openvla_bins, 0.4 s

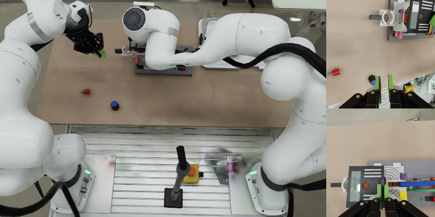R -73 -293 1108, 4 -8 100, 100 4 -4, 7. L -247 -219 1023, 43 40 81, 90 -23 -37, 18. Camera 1051, 0 -42 -91

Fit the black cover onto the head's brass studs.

128 129 129 129 130 127 0 128 128 128 128 127 128 51
